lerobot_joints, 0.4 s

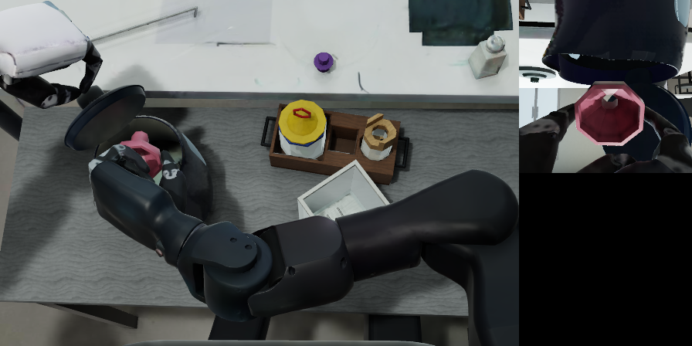R joints -68 -2 81 -8 -89 9 44, 392 210 143, 87 7 -50, -8 100 1, 56, tips -1 90 170, -4 165 181, -10 98 117, -31 99 119, -48 100 120. L joints -67 69 -54 0 2 -15 -37, 456 268 199, -7 -3 -100, 66 -75 -3, 0, tips -7 118 155, -7 148 163, 8 110 110, 33 113 109, 41 115 111. Camera 148 -3 849, 31 9 -95, 5 -100 -8
{"right_j1.pos": -68.1, "right_j2.pos": -1.9, "right_j3.pos": 81.3, "right_j4.pos": -7.7, "right_j5.pos": -89.4, "right_j6.pos": 9.3, "right_j7.pos": 44.5, "right_grip.pos": 63, "right_thumb_x.pos": -0.8, "right_thumb_y.pos": 90.4, "right_thumb_z.pos": 169.9, "right_index_x.pos": -4.4, "right_index_y.pos": 165.1, "right_index_z.pos": 181.3, "right_middle_x.pos": -9.7, "right_middle_y.pos": 97.9, "right_middle_z.pos": 117.1, "right_ring_x.pos": -30.7, "right_ring_y.pos": 99.1, "right_ring_z.pos": 119.0, "right_little_x.pos": -47.8, "right_little_y.pos": 100.4, "right_little_z.pos": 120.4, "left_j1.pos": -66.7, "left_j2.pos": 69.2, "left_j3.pos": -53.7, "left_j4.pos": 0.2, "left_j5.pos": 1.9, "left_j6.pos": -14.9, "left_j7.pos": -37.4, "left_grip.pos": 0, "left_thumb_x.pos": -6.8, "left_thumb_y.pos": 118.5, "left_thumb_z.pos": 155.2, "left_index_x.pos": -6.7, "left_index_y.pos": 148.0, "left_index_z.pos": 162.7, "left_middle_x.pos": 7.8, "left_middle_y.pos": 109.7, "left_middle_z.pos": 109.9, "left_ring_x.pos": 32.6, "left_ring_y.pos": 112.7, "left_ring_z.pos": 109.3, "left_little_x.pos": 41.3, "left_little_y.pos": 114.6, "left_little_z.pos": 111.1}

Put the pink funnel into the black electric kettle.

{"right_j1.pos": -64.3, "right_j2.pos": -1.3, "right_j3.pos": 79.7, "right_j4.pos": -6.2, "right_j5.pos": -92.5, "right_j6.pos": 6.2, "right_j7.pos": 43.0, "right_grip.pos": 13, "right_thumb_x.pos": -0.8, "right_thumb_y.pos": 90.1, "right_thumb_z.pos": 169.9, "right_index_x.pos": -4.5, "right_index_y.pos": 165.5, "right_index_z.pos": 181.3, "right_middle_x.pos": -9.7, "right_middle_y.pos": 97.9, "right_middle_z.pos": 117.1, "right_ring_x.pos": -30.7, "right_ring_y.pos": 99.1, "right_ring_z.pos": 119.0, "right_little_x.pos": -47.8, "right_little_y.pos": 100.5, "right_little_z.pos": 120.4, "left_j1.pos": -66.6, "left_j2.pos": 68.1, "left_j3.pos": -54.3, "left_j4.pos": 2.3, "left_j5.pos": 0.9, "left_j6.pos": -14.9, "left_j7.pos": -38.3, "left_grip.pos": 0, "left_thumb_x.pos": -6.8, "left_thumb_y.pos": 118.4, "left_thumb_z.pos": 155.3, "left_index_x.pos": -6.7, "left_index_y.pos": 147.9, "left_index_z.pos": 162.7, "left_middle_x.pos": 7.8, "left_middle_y.pos": 109.7, "left_middle_z.pos": 109.8, "left_ring_x.pos": 32.6, "left_ring_y.pos": 112.7, "left_ring_z.pos": 109.3, "left_little_x.pos": 41.3, "left_little_y.pos": 114.6, "left_little_z.pos": 111.1}
